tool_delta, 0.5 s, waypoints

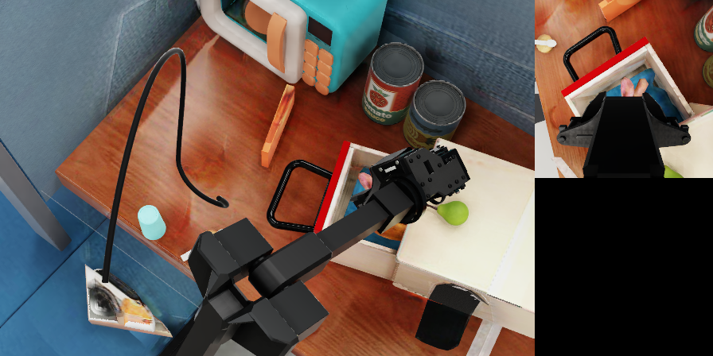R 128 804 340, -32 92 24, 77 11 63, 38. Camera 915, 0 91 41, 100 0 0

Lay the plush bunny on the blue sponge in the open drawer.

R492503519492470500462
